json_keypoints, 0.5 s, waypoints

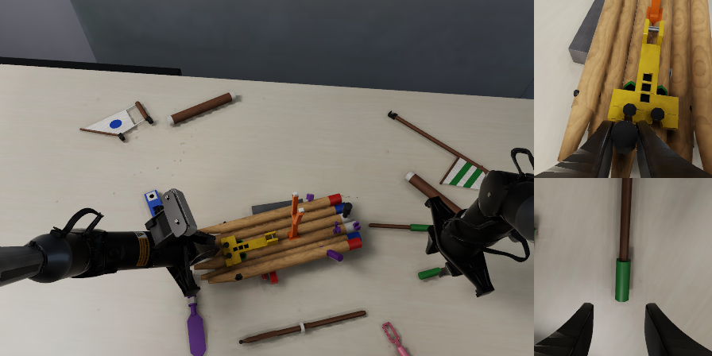R 295 -295 68, 0 3 -100, -93 -36 -1, 34. L 284 102 60, 39 -66 -64, -86 -52 0, 16. Camera -8 -31 734, 55 6 -83, 10 -99 0
{"right": {"points": [294.7, -298.5, 188.3, 319.9, -285.4, 68.6, 269.1, -305.0, 68.1]}, "left": {"points": [236.7, 180.6, 137.3, 268.8, 92.5, 60.4, 299.2, 110.8, 60.2]}}

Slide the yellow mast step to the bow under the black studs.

{"right": {"points": [294.7, -298.5, 188.2, 320.2, -285.2, 68.5, 268.9, -305.1, 68.0]}, "left": {"points": [245.8, 175.8, 140.5, 282.7, 89.9, 64.5, 300.2, 99.7, 64.6]}}
